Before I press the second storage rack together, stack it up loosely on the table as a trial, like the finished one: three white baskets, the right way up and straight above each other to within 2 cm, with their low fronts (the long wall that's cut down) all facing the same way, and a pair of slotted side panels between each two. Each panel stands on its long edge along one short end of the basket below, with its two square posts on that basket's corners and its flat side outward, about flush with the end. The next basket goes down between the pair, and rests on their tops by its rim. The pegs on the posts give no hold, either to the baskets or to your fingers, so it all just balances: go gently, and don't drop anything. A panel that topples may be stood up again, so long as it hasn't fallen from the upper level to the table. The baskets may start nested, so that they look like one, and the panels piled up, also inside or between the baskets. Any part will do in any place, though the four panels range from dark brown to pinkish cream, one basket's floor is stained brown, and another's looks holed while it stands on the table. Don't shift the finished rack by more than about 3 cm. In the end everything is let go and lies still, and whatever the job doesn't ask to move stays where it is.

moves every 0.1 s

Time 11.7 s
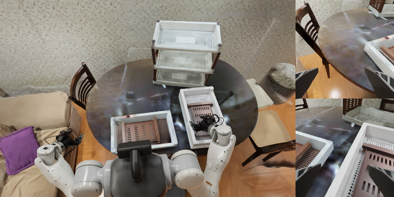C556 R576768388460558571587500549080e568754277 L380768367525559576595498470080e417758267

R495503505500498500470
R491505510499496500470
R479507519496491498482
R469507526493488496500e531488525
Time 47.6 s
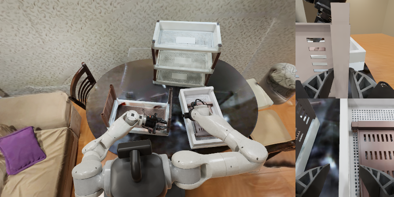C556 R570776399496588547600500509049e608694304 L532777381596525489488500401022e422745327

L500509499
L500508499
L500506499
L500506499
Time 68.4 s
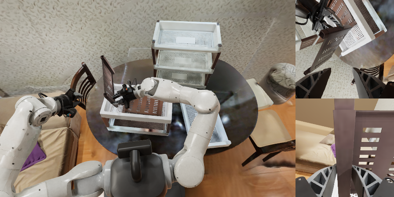C556 R441718394408539496488482598022e562667354 L413682375527571565443566452037e380658257

R440513497485517513490
R451513497488514510490
R459512496490511508490
R473509497493506505490
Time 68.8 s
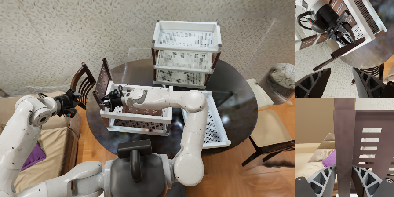C556 R423721394404527510510497600022e553674359 L413682375527571565443566452037e380658257

R483507497496503502490
R492504500e490496501
R496502498e493494500
R499502498
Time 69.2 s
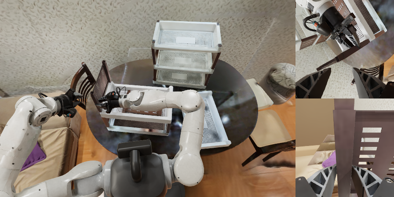C556 R420722394404526512512500599022e550674360 L413682375527571565443566452037e380658257

hold
hold
hold
R500506499
R501510499
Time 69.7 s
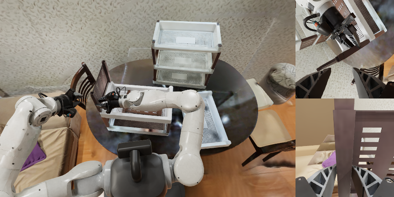C556 R420723393404526511512500599022e549674360 L413682375527571565443566452037e380658257

R502514499
R502515500e494497501
R501513500e492494500
R500509500
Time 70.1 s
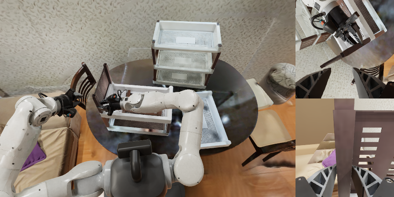C556 R421728393404526512512500599022e548674361 L413682375527571565443566452037e380658257

R499505500
R500507500
R500506500
R501505501e492492499
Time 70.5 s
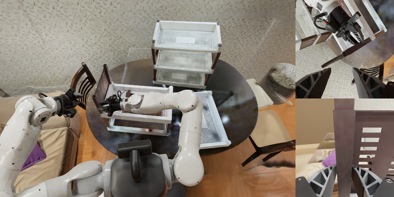C556 R421730393404526511512500599022e547674361 L413682375527571565443566452037e380658257

R500502501e493491499
hold
hold
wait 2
R501501500500500500517
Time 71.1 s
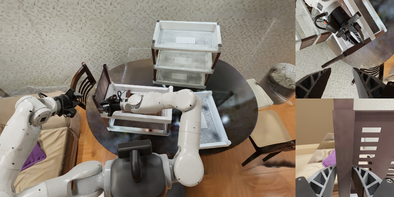C556 R421730393404526511512500599022e545672361 L413682375527571565443566452037e380658257

R501501500500500500517
R501501500500500500514
hold
hold
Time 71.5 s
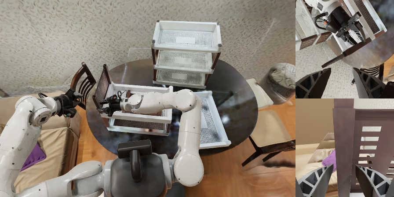C556 R421730393404526511512500599037e546672360 L413682375527571565443566452037e380658257

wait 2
R505499499
R510497498
R516495499
R520492499
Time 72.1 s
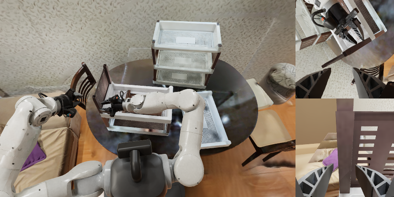C556 R425730392404526511511500599037e550671359 L413682375527571565443566452037e380658257

R526490498
R530487497e525486488
R538488501498503502513
R545489504497506503513
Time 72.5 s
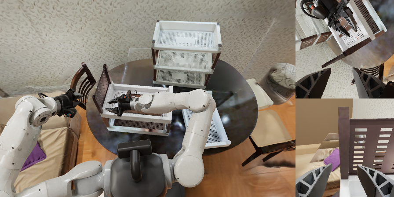C556 R438726392404525512513502599045e561668355 L413682375527571565443566452037e380658257

R557493507495509504507
R565494508494510505500
R570495510494511504500
R570495510494512503500
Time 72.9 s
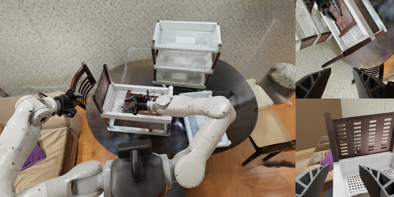C556 R463726395405523522526512596049e580669344 L413682375527571565443566452037e380657258

R570495508494512503500e553518452 L506505501499502503500
R571496507494512502500e549523447 L512509502498503505500
R572499508494513502500 L525520506495508511500
R571499507494513501500 L534527510492512515500
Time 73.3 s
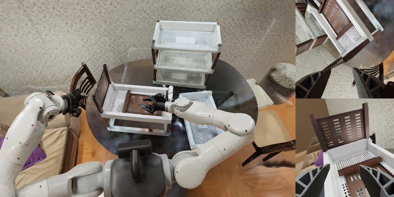C556 R490728397410527534540521589049e598677325 L419686377524576560433557454037e383652264

R570501506494514500500 L542536516488517516500
R570502506495514500500 L544539521486519517500
R568505504496515499500 L543542526484521516500
R569508504496516499500 L542542530484522515500e536478581
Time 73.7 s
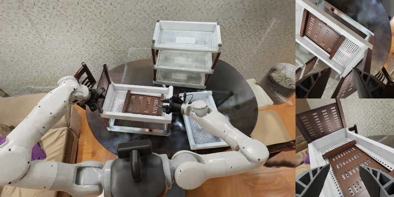C556 R518734399419536546556526578049e607694303 L436700386518591538411532467037e394637288

R566513502495517498500 L538544534486522512500e534495583
R566520501494517497500 L538545535488522511500
R562530497494518495500 L534547536491521510500
R560538494494519493500 L532548537494521509500
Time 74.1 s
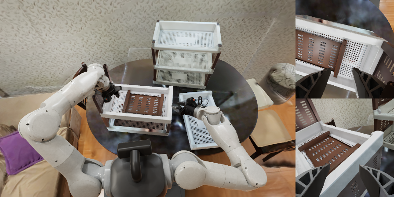C556 R543743400435546561575525561049e606710286 L449717401512597519401513494037e406638318

R553545490493519492500 L525550534499517508500e518535555
R548549488493519491500 L522550532503514507500e512537545
R540554485494519490500 L518543523504511504500
R534558484494519490500 L513537517505507504500
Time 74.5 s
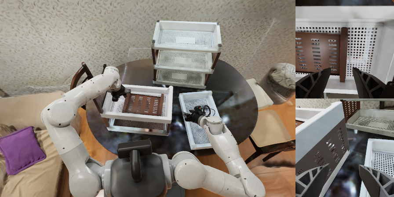C556 R563763397462558572592515536049e602716275 L456735414505597522401503513037e411650334

R524561483494518490500e487520483 L506524511505504503500
R518559484495517490500e486524488 L504515505503502502500
R509545489498514493500 L502506501
R505536492499511494500 L501503499
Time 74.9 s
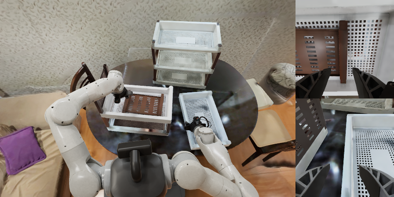C556 R570785391488566574599503514049e598723271 L457740416503597526401500515037e412653337

R502523495500507496500
R501513498500504498500
R502505500
R501501501
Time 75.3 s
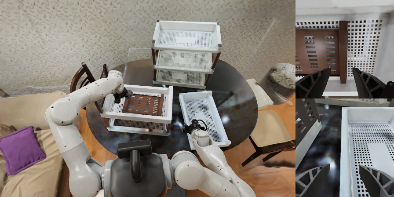C556 R570790390494567574600500508049e597725271 L457740416503597526401499515037e412653337

hold
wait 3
L501507502
L501515504
L501526506
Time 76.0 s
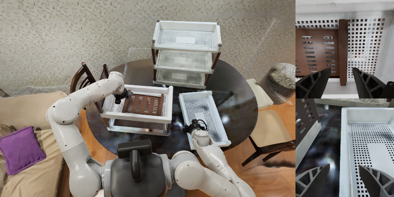C556 R570790390494566575600500508049e597725271 L457744417503596526401499515037e412655339

L501532507
L501534506
L501532506
L500526506
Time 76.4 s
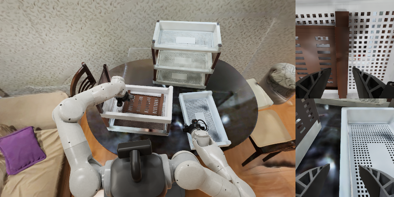C556 R570790390494566574600500508049e597725271 L458756420503597526401499515037e414662343

L500521505
L500514504
L500511502
L500506501500500499463
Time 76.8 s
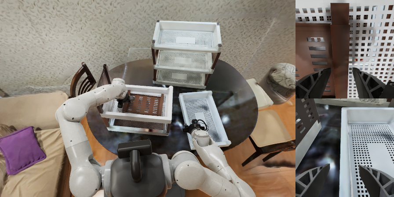C556 R570790390494566574600500508049e597725271 L458762421504597526401500515031e415665345

L500502500500500499463
L500500501500500500476
L500500501500500500479
L500500500500500500479
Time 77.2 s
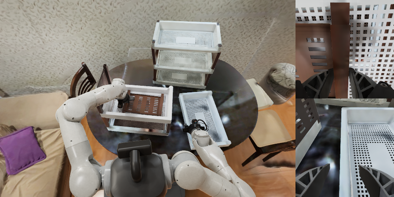C556 R570790390494566574600500508049e597725271 L458762422504597526401500516022e415665345

L500500500500500500479
L500495500
L500491500
L500487501
L500484501
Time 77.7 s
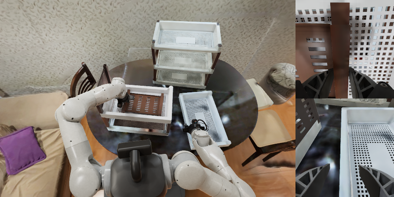C556 R570790390494566574600500508049e597725271 L457759421504597525401500516022e415664344

L501480501
L501478501
L501481502
L500485502
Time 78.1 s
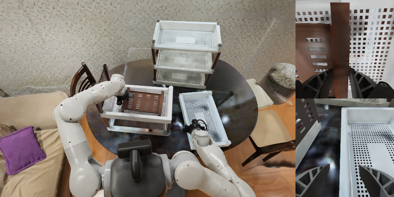C556 R570790390494566574600500508049e597725271 L458753421504597525401500516022e415661343

L500491501
L500495502
L500497501
L500498501
L501498501
L501498501
hold
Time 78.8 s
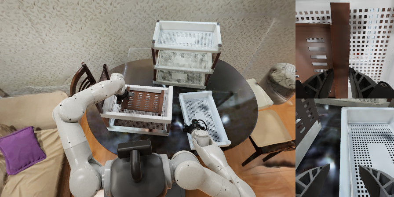C556 R570790390494566574600500508049e597725271 L458751421504597525401500516022e414660342

hold
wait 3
L503497498499498497490
L505494497497496495490
L511487494494491489490
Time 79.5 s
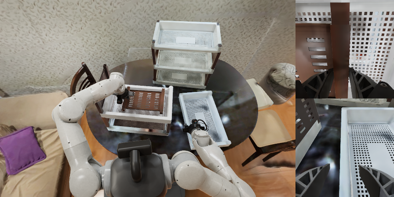C556 R570790390494566574600500508049e597725271 L460749420509597522401507511022e414660342

L517482492491488485490
L522478489488486482490
L526476486486484481490
L529476483484484482490
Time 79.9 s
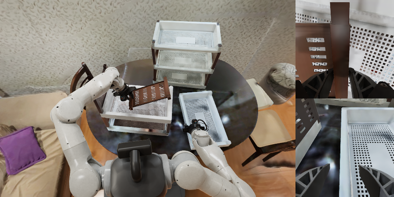C556 R570790390494566574600500508049e597725271 L471741414532594509407533486022e413659341

L531476482483485482490
L534478479481486483490
L536479477480486483490e494508502
L538481476480486484490e493511503
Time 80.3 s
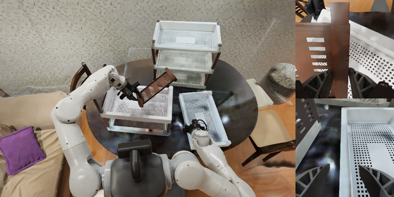C556 R570790390494566574600500508049e597725271 L486731406555583494424548456022e413659341

L539482473479486484490
L541484471478487486490
L540485470477487486490
L541487470476487487490
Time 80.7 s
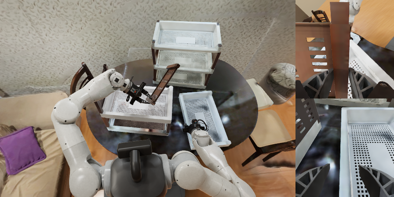C556 R570790390494566574600500508049e597725271 L503723396575565485447544428022e411662342

L541489471476487487490
L541492471476487488490
L540494472476487489490
L538497474477487489490
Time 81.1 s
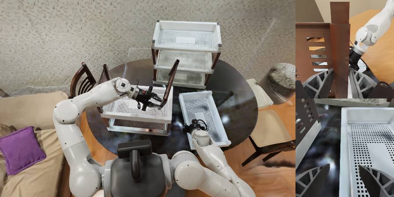C556 R570790390494566574600500508049e597725271 L521719386589543483471524407022e410667343

L535500476478487490490e497519506
L527504482481490492490
L521505487484493493490
L513506493490495495490
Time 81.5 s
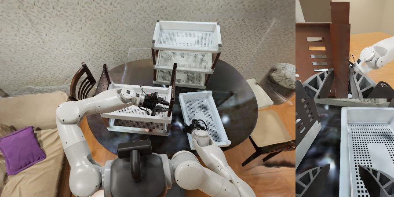C556 R570790390494566574600500508049e597725271 L531719381595529488486504401022e409673345

L508505494494497497490
L503502497497499499490e505494500
L501501498e505492500
hold
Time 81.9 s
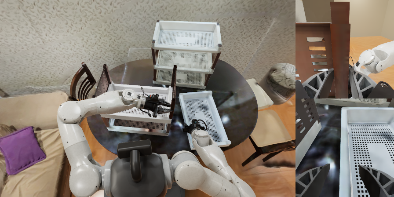C556 R570790390494566574600500508049e597725271 L533720380596526488488500401022e410672346

hold
hold
L499506501
L499510501
L499514500
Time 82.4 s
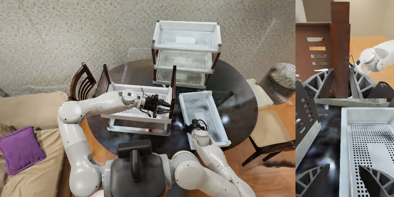C556 R570790390494566574600500508049e597725271 L532722381596526489488500401022e411673346

L499515500
L499514500e507496502
L500512500e509493501
L500510500
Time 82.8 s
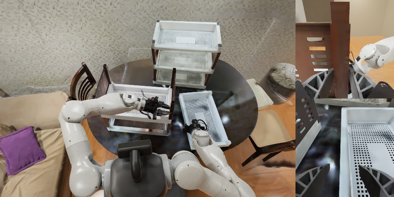C556 R570790390494566574600500508049e597725271 L532727381596526488488500401022e413673347

L499507500
L500505500
L500505500
L500503500e505494500
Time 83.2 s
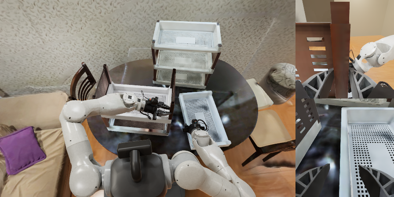C556 R570790390494566574600500508049e597725271 L532728381596526489488500401022e414673347

L500502500e505494500
L499502499
L499502499
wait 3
R500505504 L500501499500500500517
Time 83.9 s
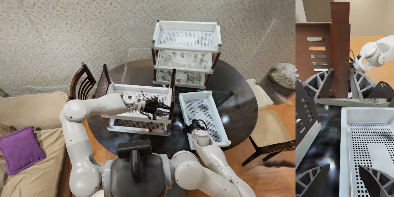C556 R570791391494567574600500508049e597726272 L532728381596526489488500401022e415672347

R500509509 L500501499500500500517
R500513517 L500501500500500500514
R501514523
R501515526 L495498502e501492498
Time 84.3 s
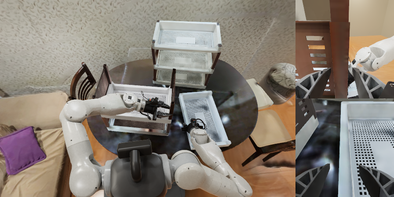C556 R570798396494567574600500508049e596729278 L532729381596526488488500401037e414671347

R501515528 L490496502e498490496
R500513525 L484495503
R500510523 L481494503
R499508518 L476491505
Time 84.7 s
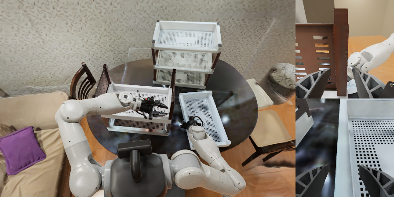C556 R570804404494567574600500508049e594735285 L525727381596526488488500401037e410669344

R499506516 L472488504
R499505512 L467488497498495497500
R499504509 L464489487495491494500
R499502504500499500460 L454494477492486490500
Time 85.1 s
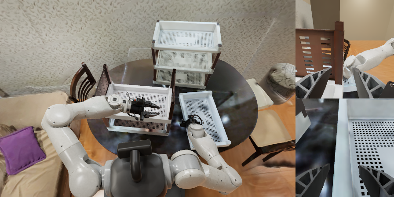C556 R570806408494567574600500508043e592737289 L511723378598520497497496400037e397668335

R499500502500499500460 L447496473491482487500
R499499501500500500464 L440504475491480487500
R500500500500500500479 L438507480492479487500e442533435
R500500500500500500479 L436511487493479487500e450540428
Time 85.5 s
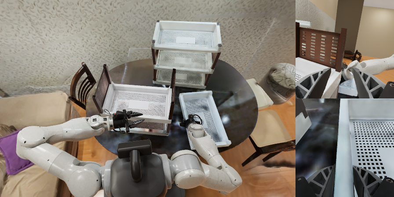C556 R570806408494567574600500509022e592737289 L487725369597502523523485404037e376677311

R500500500500500500479 L436513491494479487500
R500497500 L436515492496478488500
R500494500 L436515492497478488500
R500489500 L436513490498478486500
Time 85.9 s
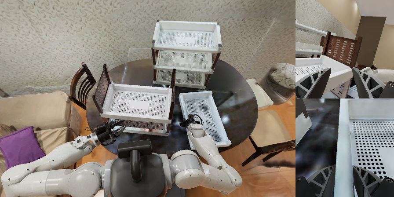C556 R569806408493567574600500509022e593737289 L461731364585488551547475415037e368695277

R500486501 L435513489498478486500
R501484502 L437512484498478486500
R501483502 L440511480499479487500
R501480502e500499496 L452508480499482488500
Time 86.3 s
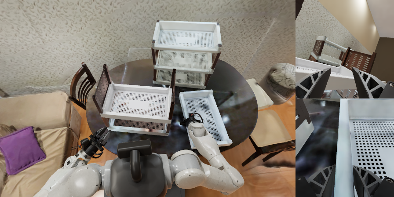C556 R570800408493568573600500509022e594735288 L438734356563473572563464431037e379707246

R500478502e500499495 L462506481499486490500e533510454
R499482501 L477503486499492494500e528512466
R499488500 L484502493500494496500
R501493501 L493499498
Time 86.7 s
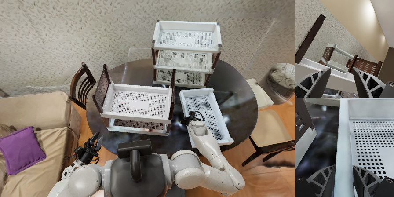C556 R569795407493567574600500509022e594735287 L430736350553468579567458439037e388709235

R501495502 L497500500
R501497502
R501496502
R501496502
R501497502
